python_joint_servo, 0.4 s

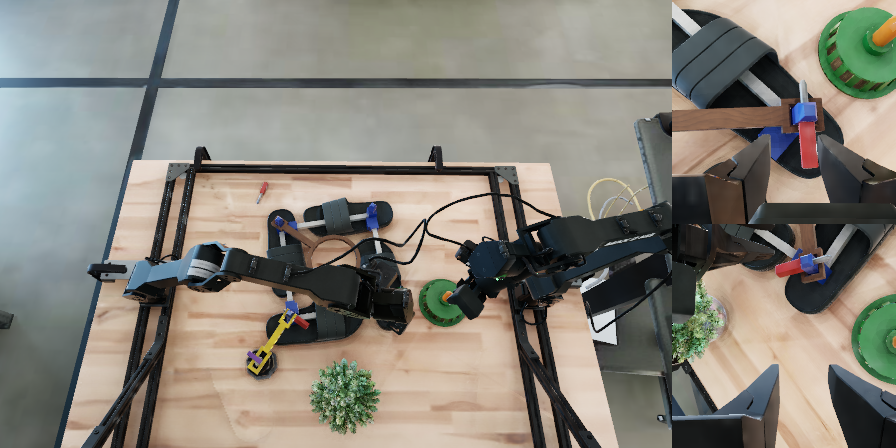R joints 14 58 58 -61 -1 59, -58 -225 217, -13 49 -86, 67 -60 -45, 25. L joints -10 137 128 -61 -21 -60, -37 -87 132, 30 -40 -87, -62 -77 14, 25. Camera -294 14 1054, 43 0 -90, 1 -100 0
right.servo_j([0.241, 1.005, 1.010, -1.057, -0.015, 1.025])
right.gripper.move(0.025)
left.servo_j([-0.176, 2.396, 2.235, -1.062, -0.368, -1.041])
left.gripper.move(0.025)

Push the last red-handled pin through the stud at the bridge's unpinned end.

right.servo_j([0.167, 1.114, 0.999, -1.136, -0.030, 1.029])
right.gripper.move(0.044)
left.servo_j([-0.045, 2.248, 2.021, -1.103, -0.288, -0.426])
left.gripper.move(0.026)
